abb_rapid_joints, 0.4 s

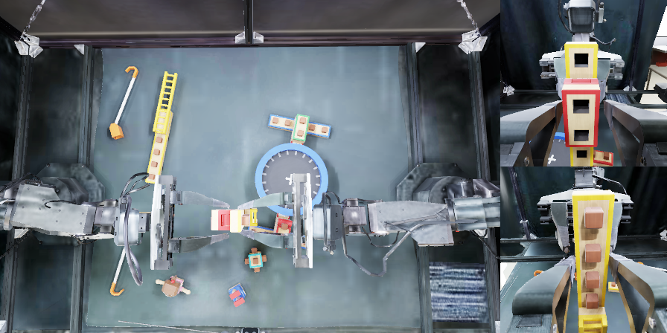R joints 5 -14 40 12 -28 -11, -25 6 307, 0 100 -1, 100 0 0, 31. L joints -8 -23 50 -18 -28 16, -28 43 307, 0 -100 0, -100 0 0, 40. Camera 0 -7 853, 11 1 -99, 0 -100 -1
T_ROB_R: MoveAbsJ [4.8,-14.3,40.5,11.7,-28.0,-10.6], vmax, fine, tool0;
T_ROB_R: g_MoveTo 30.5;
T_ROB_L: MoveAbsJ [-7.6,-23.0,49.7,-18.1,-28.1,16.0], vmax, fine, tool0;
T_ROB_L: g_MoveTo 39.5;

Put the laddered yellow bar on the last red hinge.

T_ROB_R: MoveAbsJ [5.0,-14.3,40.5,11.6,-28.0,-10.6], vmax, fine, tool0;
T_ROB_R: g_MoveTo 0.0;
T_ROB_L: MoveAbsJ [-7.4,-23.1,49.7,-18.3,-28.1,15.9], vmax, fine, tool0;
T_ROB_L: g_MoveTo 0.0;
